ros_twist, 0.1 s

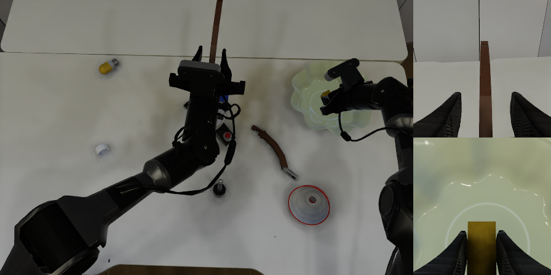R 576 -299 50, 43 28 -86, 57 -82 1, 22. L 527 10 269, 100 -4 -8, -5 -100 0, 39. Camera 106 -16 863, 38 3 -93, 9 -100 0

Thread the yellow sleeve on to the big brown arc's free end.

right_twist: {linear: {x: 0.000, y: 0.000, z: 0.000}, angular: {x: 0.00, y: 0.00, z: 0.00}}
right_gripper: {position: 0.000}
left_twist: {linear: {x: 0.000, y: 0.000, z: 0.000}, angular: {x: 0.00, y: 0.00, z: 0.00}}
left_gripper: {position: 0.038}
